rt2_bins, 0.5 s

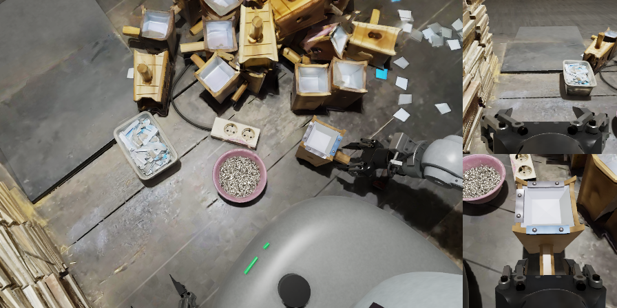R 182 -348 88, 49 13 -86, 26 -97 0, 54. L 305 203 252, 81 -12 -58, -15 -99 1, 97. Camera 262 9 1012, 15 -17 -97, -74 -68 0

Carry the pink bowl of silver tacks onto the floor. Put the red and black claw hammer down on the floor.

0 107 115 162 132 134 103 109 128 128 128 128 128 128 0
